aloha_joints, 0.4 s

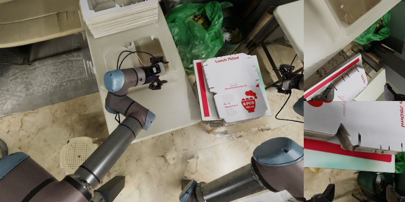R joints 44 -49 76 -128 -57 35, 735 -672 117, 51 24 -83, 82 15 55, 88. L joints 59 -66 96 -169 -110 66, 677 -62 279, 42 -67 -61, 80 -4 59, 87. Camera 325 -28 1036, 26 4 -96, 4 -100 -3
[1.025, -1.146, 1.672, -2.955, -1.920, 1.153, 0.99, 0.764, -0.847, 1.318, -2.242, -1.001, 0.607, 1.00]

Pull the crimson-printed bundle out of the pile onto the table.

[0.956, -0.813, 1.578, -3.326, -2.083, 1.601, 0.99, 0.764, -0.847, 1.318, -2.242, -1.001, 0.607, 1.00]
